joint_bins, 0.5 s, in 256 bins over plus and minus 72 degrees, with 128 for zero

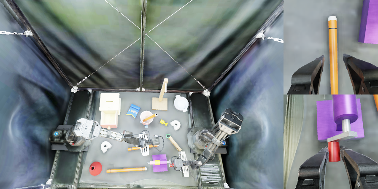R joints 59 -15 59 -63 37 106, -180 -228 77, -5 64 -77, 100 5 -2, 17. L joints -8 26 -2 8 43 -23, -50 -57 60, 5 -37 -93, -99 -17 1, 35. Camera -228 11 1225, 45 -1 -89, 2 -100 3

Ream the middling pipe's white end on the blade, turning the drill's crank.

128 128 128 128 128 127 0 128 128 128 128 128 129 151
